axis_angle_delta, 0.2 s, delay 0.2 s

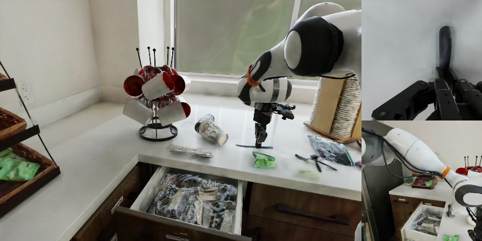R 516 -465 13, 0 0 -100, -67 74 0, 11. Camera 83 363 467, 70 -61 -37, -65 -76 1

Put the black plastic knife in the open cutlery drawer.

position: -2.3 1.1 4.4; rotation: 0.45 0.80 0.40 0.1; gripper: 0.0
